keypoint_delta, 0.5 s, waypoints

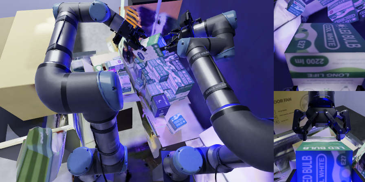R 142 511 629, -79 57 22, 26 -1 96, 88. L 72 539 647, 83 50 -23, 27 0 96, 79. Camera 1135, 2 84 55, 100 -3 0

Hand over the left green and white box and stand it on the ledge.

R485512504500501500500502500 L500500500489500461511500539
